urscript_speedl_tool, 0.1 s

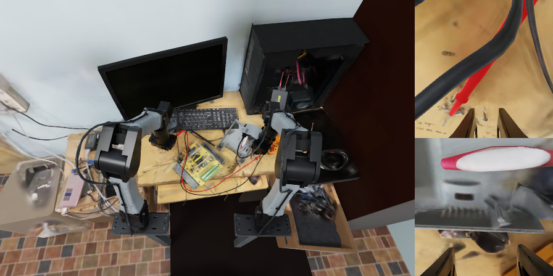R 236 852 457, -11 99 4, 50 2 87, 49. L -172 868 463, -1 100 4, 93 2 -37, 19. Camera 893, 1 86 51, 100 -2 0

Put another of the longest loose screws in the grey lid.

speedl(in_tool([0.000, 0.000, 0.000, 0.00, 0.00, 0.00]), a=5) # right
rq_move(127) # right
speedl(in_tool([0.000, 0.000, 0.000, 0.00, 0.00, 0.00]), a=5) # left
rq_move(204) # left
